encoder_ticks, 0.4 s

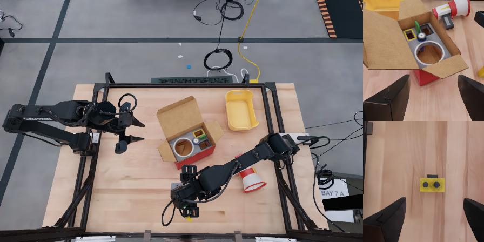R joints 27 127 117 -61 9 24, -207 7 137, -1 38 -93, 100 3 0, 59. L joints -3 57 62 -45 -3 -3, -6 160 277, 2 -76 -65, -100 -2 0, 48. Camera -299 -2 1032, 41 2 -91, 0 -100 -2
2350,3488,3383,1359,2147,2319,59,2015,2701,2752,1536,2011,2014,48

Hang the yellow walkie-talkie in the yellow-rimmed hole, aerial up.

2348,3498,3377,1375,2148,2321,59,2016,2700,2754,1535,2012,2017,48
